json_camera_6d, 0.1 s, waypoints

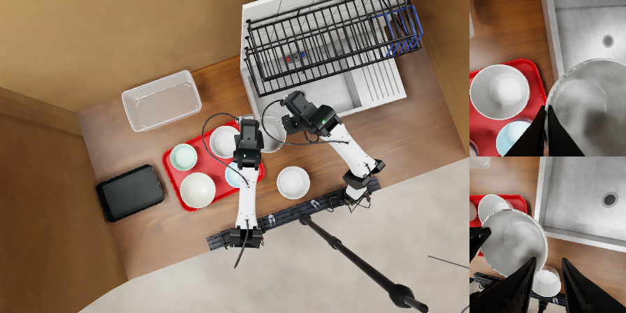R 200 -126 1058, -20 -7 98, 91 -39 16, 34. L 60 -81 1112, 9 -35 93, 98 -12 -15, 5. Camera 1306, -1 -5 -100
{"right": {"position": [0.200, -0.126, 1.058], "rotation": [-0.370, -0.919, -0.139, 0.908, -0.389, 0.157], "gripper": 0.034}, "left": {"position": [0.060, -0.081, 1.112], "rotation": [-0.167, -0.927, -0.336, 0.981, -0.124, -0.146], "gripper": 0.005}}

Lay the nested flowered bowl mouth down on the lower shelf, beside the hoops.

{"right": {"position": [0.200, -0.126, 1.059], "rotation": [-0.373, -0.917, -0.142, 0.906, -0.393, 0.157], "gripper": 0.034}, "left": {"position": [0.061, -0.087, 1.102], "rotation": [-0.193, -0.917, -0.349, 0.976, -0.144, -0.162], "gripper": 0.000}}
